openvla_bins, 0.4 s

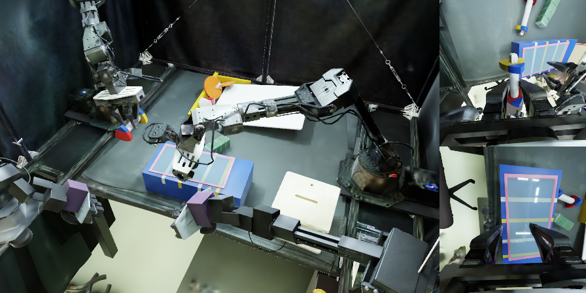R -94 64 939, -22 57 79, 27 -75 61, 62. L -258 -61 963, 28 78 56, 90 -2 -43, 16. Camera 800, 0 -73 -68

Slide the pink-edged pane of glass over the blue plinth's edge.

131 123 134 128 128 128 253 128 128 128 128 128 128 0
